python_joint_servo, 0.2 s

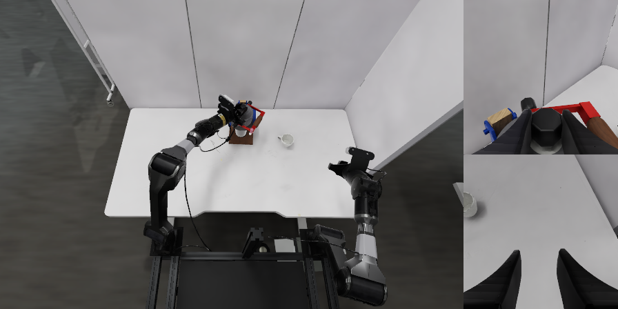R joints -14 49 -43 -1 46 2, 237 -371 255, 69 -16 -71, -27 -96 -5, 29. L joints -24 116 -84 59 -24 -51, 520 7 230, 69 -68 -25, -70 -72 2, 23. Camera -151 46 1043, 47 0 -88, 2 -100 1
right.servo_j([-0.241, 0.848, -0.753, -0.013, 0.799, 0.029])
right.gripper.move(0.029)
left.servo_j([-0.416, 2.030, -1.473, 1.025, -0.424, -0.898])
left.gripper.move(0.023)

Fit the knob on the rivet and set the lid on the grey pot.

right.gripper.move(0.031)
left.gripper.move(0.000)
